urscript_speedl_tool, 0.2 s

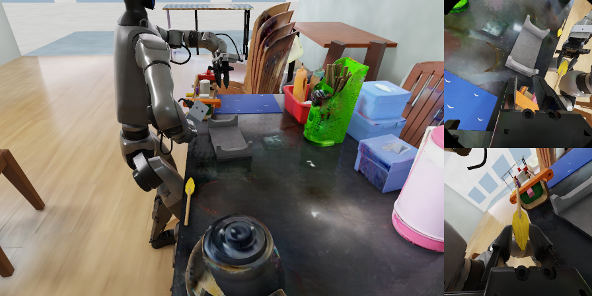R -122 439 884, -9 17 98, 80 60 -4, 25. L 5 368 1027, 12 71 -69, -82 -32 -47, 26. Camera 519, 0 54 84, 100 0 0

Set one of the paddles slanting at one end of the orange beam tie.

speedl(in_tool([-0.116, -0.034, 0.016, 0.01, -0.22, 0.43]), a=5) # right
rq_move(253) # right
speedl(in_tool([-0.027, -0.006, -0.006, 0.10, -0.37, 0.36]), a=5) # left
rq_move(173) # left
